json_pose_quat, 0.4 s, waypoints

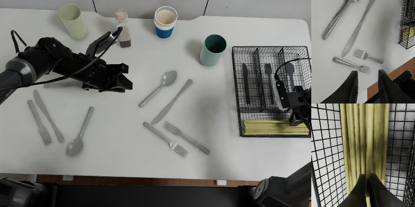R 235 -450 35, -25 1 -97, 97 0 -25, 3. L 284 72 176, 0 -69 -72, 1 -72 69, 21. Camera -1 -1 845, 33 -1 -94, 1 -100 2
{"right": {"position": [0.235, -0.450, 0.035], "rotation": [0.093, -0.703, -0.700, 0.084], "gripper": 0.003}, "left": {"position": [0.284, 0.072, 0.176], "rotation": [0.371, 0.929, 0.002, -0.002], "gripper": 0.021}}

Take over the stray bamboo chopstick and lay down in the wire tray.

{"right": {"position": [0.228, -0.454, 0.026], "rotation": [0.097, -0.700, -0.701, 0.092], "gripper": 0.000}}
